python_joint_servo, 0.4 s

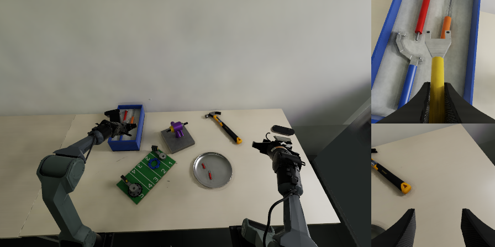R joints -20 60 -45 0 31 1, 288 -420 265, 71 -28 -65, -37 -93 -1, 47. L joints -10 112 -76 19 23 -37, 498 242 141, 61 2 -79, 16 -98 10, 12. Camera -111 -55 895, 64 -2 -77, -4 -100 0
right.servo_j([-0.352, 1.055, -0.781, -0.007, 0.533, 0.009])
right.gripper.move(0.047)
left.servo_j([-0.174, 1.958, -1.330, 0.337, 0.409, -0.638])
left.gripper.move(0.012)

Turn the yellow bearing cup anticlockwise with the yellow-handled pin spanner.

left.servo_j([-0.208, 2.029, -1.259, 0.569, 0.274, -0.720])
left.gripper.move(0.000)
